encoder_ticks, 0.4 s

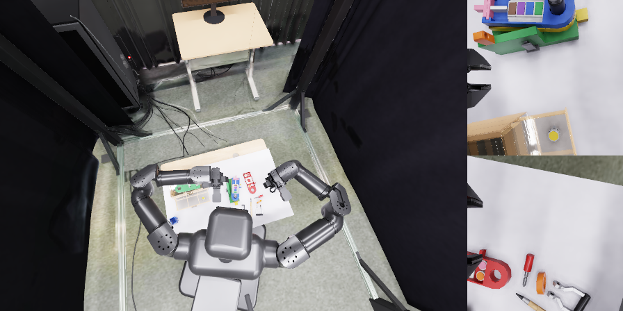R joints -81 -57 90 -106 44 -72 50, 368 -224 153, 8 7 -99, -58 81 1, 49. L joints -78 47 -97 -125 -20 -2 -83, 348 96 155, 10 1 -100, -13 99 0, 15. Camera 66 -6 1294, 38 2 -92, 8 -100 2
1123,1402,3074,838,2551,1232,2622,49,1155,2579,947,626,1818,2024,1103,15

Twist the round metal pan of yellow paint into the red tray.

1105,1401,3093,835,2555,1237,2613,50,1158,2631,943,578,1808,2027,1105,15
